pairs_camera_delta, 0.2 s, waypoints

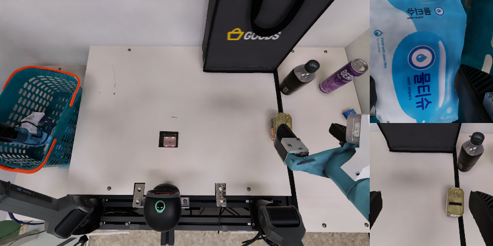R 257 15 387, -2 -53 85, 100 -2 1, 96. L -539 82 808, 24 23 94, 97 5 -25, 76. Camera 835, 0 -28 -96

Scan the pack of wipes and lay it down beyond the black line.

L: position x=-3 y=-3 z=-8 rotation rx=+0.1 ry=+0.0 rz=-0.2 grip=-40
